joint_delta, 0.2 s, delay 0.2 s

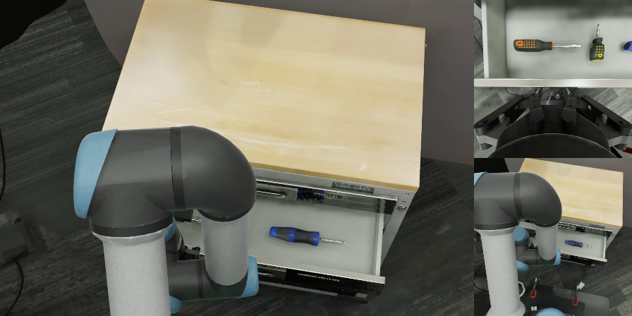R joints -165 -45 136 -193 -93 13, 390 230 -139, 20 0 -98, 2 -100 0, 48. Camera -178 -24 1294, 51 10 -86, 19 -98 0

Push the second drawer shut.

R487592414342470479500
